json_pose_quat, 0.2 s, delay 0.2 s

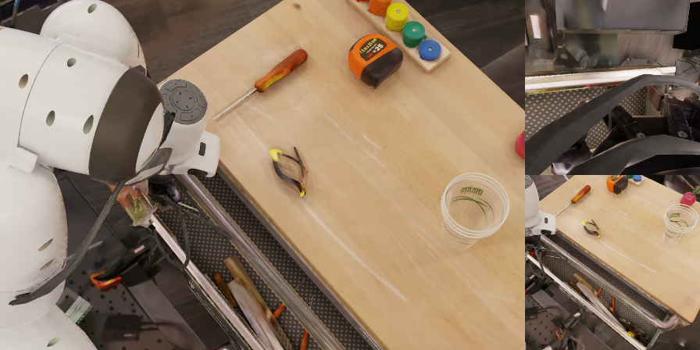R 280 228 -79, -18 22 -96, 1 98 22, 57. Camera 73 -373 1231, 26 34 -90, 80 -61 0
{"arm": {"position": [0.280, 0.228, -0.079], "rotation": [0.089, 0.005, -0.990, -0.110], "gripper": 0.057}}

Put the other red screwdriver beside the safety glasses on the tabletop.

{"arm": {"position": [0.277, 0.230, -0.094], "rotation": [0.119, -0.001, -0.985, -0.128], "gripper": 0.056}}
